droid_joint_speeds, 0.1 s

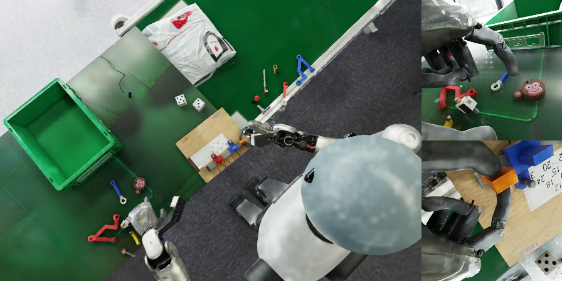R joints -2 -5 26 -73 28 -4 -12, 318 -71 55, 9 87 -49, 100 -7 5, 11, tips 89 107 103, 39 131 130, 15 103 70, -4 109 76, -20 105 68. L joints 3 33 2 -110 -47 -32 3, 355 358 148, 17 -17 -97, -98 1 -17, 57, tips 98 -96 97, 41 -162 135, 15 -101 70, -3 -112 70, -17 -107 70. Camera 246 168 1236, 14 -12 -98, -68 -73 -1

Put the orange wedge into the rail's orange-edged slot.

[-0.02, 0.02, 0.00, 0.11, 0.00, -0.03, -0.06, 1.00, 0.000, 0.000, 0.000, 0.000, 0.000, 0.000, 0.000, 0.000, 0.000, 0.000, 0.000, 0.000, 0.000, 0.000, 0.000, 0.00, 0.00, 0.00, 0.00, 0.00, 0.00, 0.00, 0.32, 0.000, 0.000, 0.000, 0.000, 0.000, 0.000, 0.000, 0.000, 0.000, 0.000, 0.000, 0.000, 0.000, 0.000, 0.000]
